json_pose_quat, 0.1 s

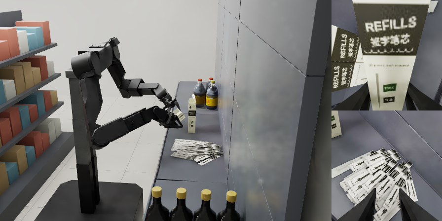R 459 -109 144, 76 31 -57, 59 -70 41, 36. L 435 195 94, 65 -33 -68, -76 -28 -59, 46. Camera 558 -1766 840, -10 93 -34, 99 10 0
{"right": {"position": [0.459, -0.109, 0.144], "rotation": [0.032, 0.796, 0.387, 0.464], "gripper": 0.036}, "left": {"position": [0.435, 0.195, 0.094], "rotation": [0.092, -0.699, 0.594, -0.386], "gripper": 0.046}}

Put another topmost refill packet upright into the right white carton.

{"right": {"position": [0.468, -0.123, 0.120], "rotation": [0.024, 0.850, 0.222, 0.477], "gripper": 0.037}, "left": {"gripper": 0.042}}
